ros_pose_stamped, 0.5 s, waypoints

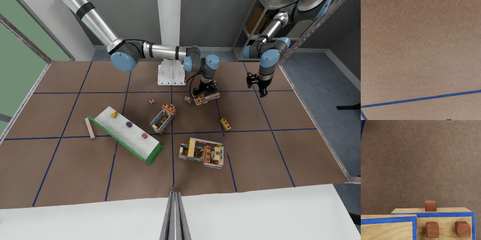R 329 228 103, 0 0 -100, 26 -96 0, 78. L 379 658 181, 9 48 -87, -98 19 0, 42. Camera 857 1 809, -41 7 -91, 6 100 5
right_pose: {position: {x: 0.3294, y: 0.2279, z: 0.1029}, orientation: {x: -0.991, y: -0.133, z: -0.001, w: 0.001}}
right_gripper: {position: 0.0775}
left_pose: {position: {x: 0.3785, y: 0.6581, z: 0.1805}, orientation: {x: -0.617, y: 0.746, z: 0.160, w: 0.193}}
left_gripper: {position: 0.0422}

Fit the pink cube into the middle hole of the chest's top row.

right_pose: {position: {x: 0.3268, y: 0.1008, z: 0.1136}, orientation: {x: -0.895, y: -0.445, z: -0.002, w: 0.002}}
right_gripper: {position: 0.0374}
left_gripper: {position: 0.0429}
